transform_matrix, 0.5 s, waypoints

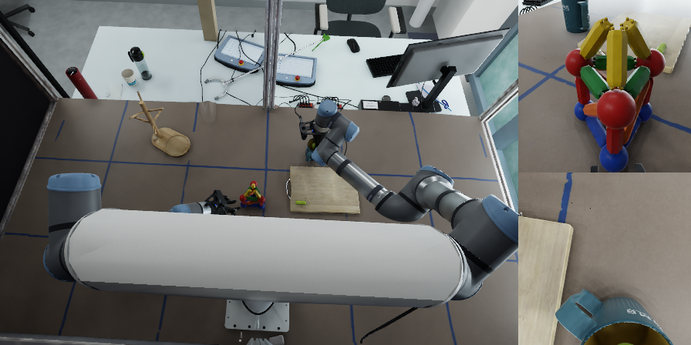R 700 -251 88, 0 -1 -100, 99 17 0, 33. L 377 129 56, 39 -66 -64, -86 -51 0, 36. Camera -144 5 1489, 44 1 -90, 4 -100 1
right matrix: -0.167 0.986 0.003 0.700 0.986 0.167 -0.008 -0.251 -0.009 0.002 -1.000 0.088; gripper: 0.033
left matrix: 0.321 -0.863 0.391 0.377 -0.553 -0.506 -0.662 0.129 0.769 -0.004 -0.640 0.056; gripper: 0.036

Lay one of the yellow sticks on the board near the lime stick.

right matrix: -0.167 0.986 0.004 0.700 0.986 0.167 0.001 -0.251 0.000 0.004 -1.000 0.111; gripper: 0.048
left matrix: 0.322 -0.863 0.390 0.397 -0.553 -0.506 -0.662 0.095 0.768 -0.003 -0.640 0.023; gripper: 0.051
